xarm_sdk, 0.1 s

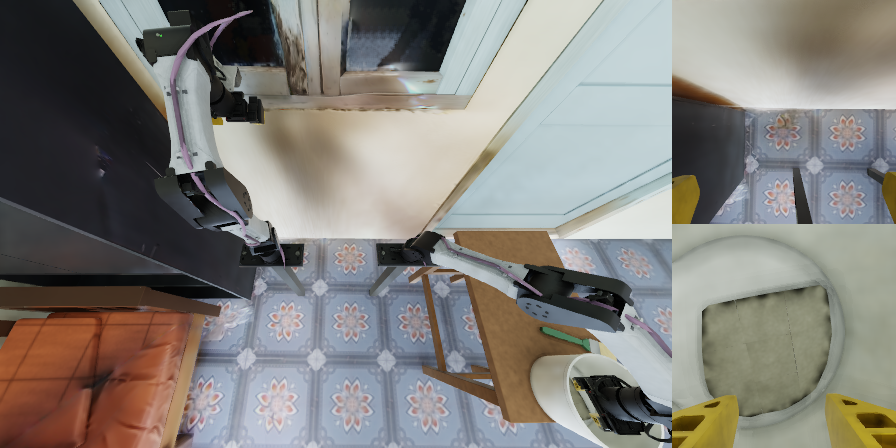R -397 -619 85, -19 -20 -96, -98 0 19, 44. L 274 278 370, 47 0 -88, 2 -100 1, 94. Camera -241 24 770, 45 -1 -89, -1 -100 1
right.set_servo_cartesian([-396.9, -618.8, 85.3, 168.8, -11.4, -87.8])
right.set_gripper_position(397)
left.set_servo_cartesian([274.2, 278.2, 370.1, 179.7, -28.1, 1.3])
left.set_gripper_position(850)

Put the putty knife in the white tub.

right.set_servo_cartesian([-366.3, -613.8, 140.9, 170.6, -14.0, -88.1])
right.set_gripper_position(548)
left.set_servo_cartesian([274.2, 278.2, 370.2, 179.7, -28.1, 1.3])
